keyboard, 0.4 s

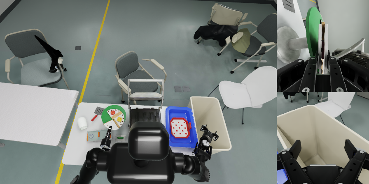R 668 1273 464, 59 44 68, 75 1 -66, 87. L -207 1258 457, 14 18 97, 21 -97 15, 18. Camera 1423, 2 84 55, 100 -2 0

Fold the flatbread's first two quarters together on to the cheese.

L> a14 r9 w5 k5 e11 j8 x18
